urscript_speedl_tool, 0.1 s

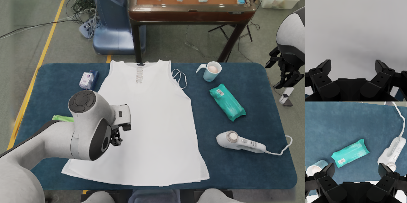R 440 531 324, 1 100 -5, 4 -5 -100, 85. L -156 697 161, 7 100 1, 17 -1 -98, 85. Camera 837, -1 92 39, 100 1 0

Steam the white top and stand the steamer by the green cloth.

speedl(in_tool([0.000, 0.000, 0.000, 0.00, 0.00, 0.00]), a=5) # right
rq_move(0) # right
speedl(in_tool([0.143, 0.032, 0.002, -0.04, 0.02, 0.17]), a=5) # left
rq_move(0) # left
